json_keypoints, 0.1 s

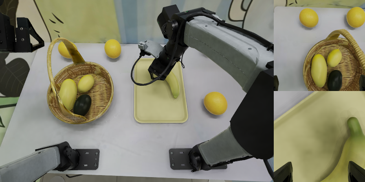R 315 -94 95, 3 22 -97, 84 -53 -9, 67. L 275 273 308, 49 -2 -87, 0 -100 2, 98. Camera 34 -15 577, 38 1 -92, -1 -100 -1
{"right": {"points": [310.5, -120.4, 212.2, 278.1, -70.8, 99.3, 351.2, -116.5, 91.4]}, "left": {"points": [215.9, 274.5, 412.8, 274.7, 213.5, 309.3, 275.0, 331.6, 307.3]}}

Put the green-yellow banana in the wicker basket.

{"right": {"points": [308.6, -159.4, 205.5, 287.5, -117.0, 86.9, 345.3, -182.1, 85.3]}, "left": {"points": [215.9, 274.5, 412.9, 274.7, 213.4, 309.4, 275.0, 331.6, 307.4]}}
